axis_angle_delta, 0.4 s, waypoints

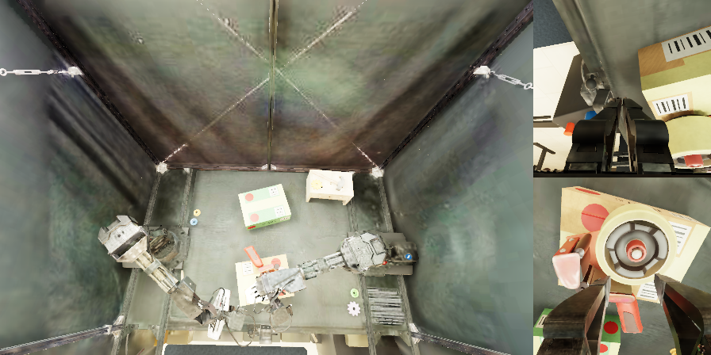R -158 0 200, -4 -1 -100, -45 89 1, 42. L -250 124 120, -10 -46 -88, 98 -20 -1, 0. Camera -175 8 1137, 44 0 -90, 2 -100 1

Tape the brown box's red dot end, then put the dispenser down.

right position: -1.0 0.2 -1.1; rotation: 0.26 -0.42 0.87 3.6; gripper: 4.1
left position: -0.4 0.2 0.4; rotation: -0.25 0.09 -0.96 6.5
